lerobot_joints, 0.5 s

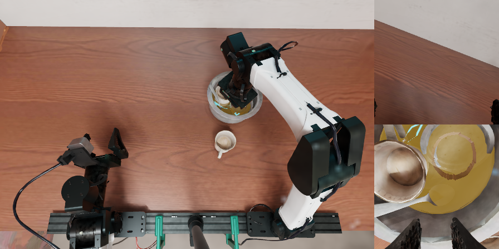R joints 21 114 96 -67 0 68, 375 -112 124, 8 3 -100, -74 -67 -8, 27. L joints 6 1 1 -8 5 -20, 242 270 171, 99 3 -15, 8 -94 34, 95. Camera 65 35 785, 32 -1 -95, 0 -100 1
{"right_j1.pos": 21.2, "right_j2.pos": 114.2, "right_j3.pos": 95.7, "right_j4.pos": -66.5, "right_j5.pos": -0.5, "right_j6.pos": 68.4, "right_grip.pos": 29, "left_j1.pos": 5.5, "left_j2.pos": 1.5, "left_j3.pos": 0.8, "left_j4.pos": -7.7, "left_j5.pos": 4.8, "left_j6.pos": -20.2, "left_grip.pos": 99}

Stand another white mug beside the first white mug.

{"right_j1.pos": 19.6, "right_j2.pos": 115.8, "right_j3.pos": 98.6, "right_j4.pos": -66.1, "right_j5.pos": 1.2, "right_j6.pos": 70.9, "right_grip.pos": 29, "left_j1.pos": 5.5, "left_j2.pos": 1.5, "left_j3.pos": 0.8, "left_j4.pos": -7.7, "left_j5.pos": 4.8, "left_j6.pos": -20.2, "left_grip.pos": 99}
